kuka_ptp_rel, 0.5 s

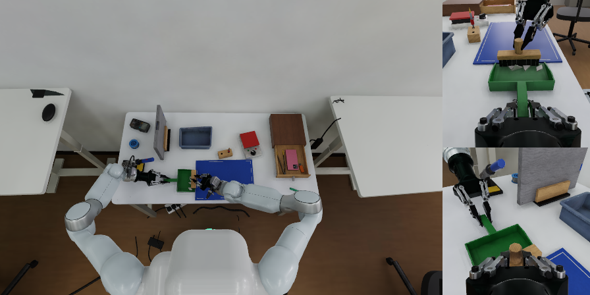R joints -4 53 -73 93 62 -6 7, 474 79 59, 41 70 -58, 86 -50 1, 21. L joints 8 -43 63 -47 -52 -33 66, 473 226 24, 0 -83 -56, -100 1 0, 18. Camera 77 -47 1375, 40 -2 -91, -3 -100 2

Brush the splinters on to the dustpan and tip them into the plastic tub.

R: PTP_REL {A1 0.58, A2 -0.97, A3 3.69, A4 4.70, A5 0.73, A6 -5.09, A7 1.40}
R: GRIP(0.0)
L: PTP_REL {A1 1.49, A2 -0.04, A3 -3.46, A4 0.04, A5 1.96, A6 0.76, A7 0.76}
L: GRIP(0.0)
